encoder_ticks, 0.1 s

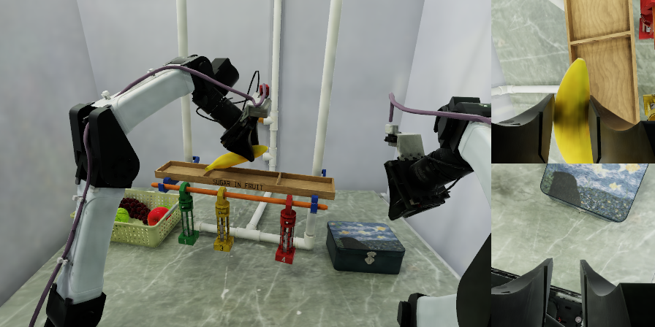R joints -21 48 65 -71 -24 -29, 181 -316 233, 65 19 -74, 29 -96 1, 25. L joints -36 113 134 -76 36 72, 332 -11 312, 5 -75 -66, -87 29 -40, 30. Camera -321 -11 520, 94 3 -35, 3 -100 0
1812,2595,2783,1236,1774,1713,25,1638,3335,3570,1182,2462,2865,30

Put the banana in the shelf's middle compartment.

1812,2595,2783,1236,1774,1713,25,1634,3305,3509,1228,2489,2876,23
